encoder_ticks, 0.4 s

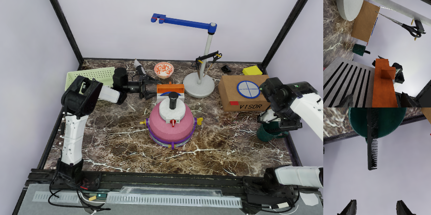R joints 18 72 66 -85 44 -66, 209 -465 208, 15 -67 -73, 96 -7 26, 50. L joints -21 131 71 56 69 -108, 416 72 131, 1 -100 -1, 38 -1 92, 57. Camera -198 36 863, 56 2 -83, 4 -100 0
2248,2870,2801,1080,2545,1298,50,1812,3536,2861,2680,2828,815,57

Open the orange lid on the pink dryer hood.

2248,2870,2801,1080,2545,1298,50,1816,3571,2867,2721,2832,822,58
